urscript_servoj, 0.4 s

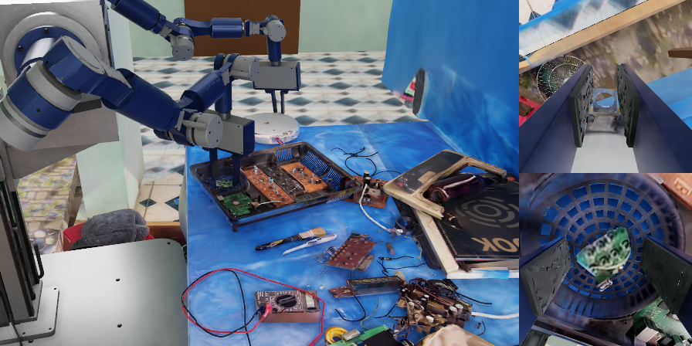R joints -48 126 53 -45 3 97 5, 337 85 30, 0 0 -100, 70 -71 0, 59. L joints -142 -78 113 -41 -21 83 -67, 608 506 27, 12 7 -99, 87 -49 7, 18. Camera 120 -1101 704, 22 85 -48, 97 -25 1
servoj([-0.8405, 2.1994, 0.9330, -0.7808, 0.0475, 1.7001, 0.0893]) # right
rq_move(81) # right
servoj([-2.4795, -1.3626, 1.9784, -0.7098, -0.3600, 1.4401, -1.1644]) # left
rq_move(201) # left

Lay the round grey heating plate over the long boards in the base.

servoj([-0.8034, 2.2113, 0.9486, -0.8500, 0.0589, 1.8007, 0.0919]) # right
rq_move(79) # right
servoj([-2.3755, -1.3334, 1.9575, -0.9537, -0.3439, 1.5671, -1.2293]) # left
rq_move(255) # left
